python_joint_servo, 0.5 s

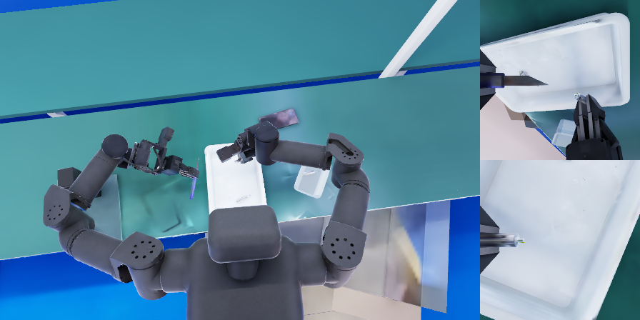R joints -70 -27 93 -98 -2 43 65, 412 -17 99, -8 16 -98, 89 45 0, 13. L joints -55 64 -64 -93 138 73 17, 329 171 190, -17 -72 -67, -10 -67 74, 15. Camera 23 1 1298, 30 -1 -95, -4 -100 -1
right.servo_j([-1.227, -0.468, 1.619, -1.715, -0.027, 0.747, 1.130])
right.gripper.move(0.013)
left.servo_j([-0.956, 1.122, -1.123, -1.628, 2.411, 1.269, 0.291])
left.gripper.move(0.015)

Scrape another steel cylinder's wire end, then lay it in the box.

right.servo_j([-1.010, -0.629, 1.360, -1.949, -0.150, 0.968, 0.977])
right.gripper.move(0.000)
left.servo_j([-0.977, 1.054, -1.203, -1.682, 2.473, 1.139, 0.382])
left.gripper.move(0.000)
